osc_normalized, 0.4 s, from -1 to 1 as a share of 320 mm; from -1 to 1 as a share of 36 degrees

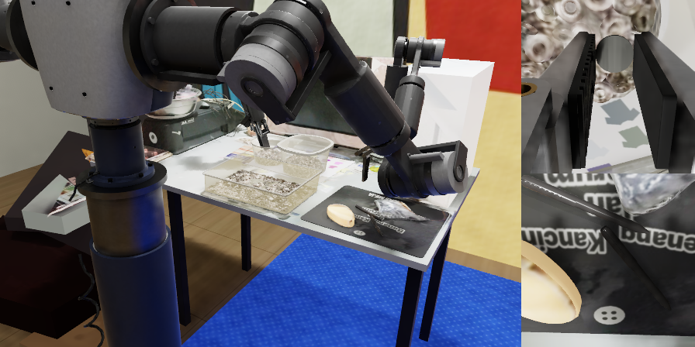R 455 -421 94, -4 2 -100, -3 -100 -2, 74. L 645 48 61, 28 -15 -95, 47 88 0, 17. Camera -541 -698 539, 78 50 -39, 54 -84 0

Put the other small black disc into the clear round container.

[0.000, 0.000, 0.000, 0.000, 0.000, 0.000, -0.98, 0.004, 0.000, 0.003, 0.000, 0.000, 0.000, 0.37]
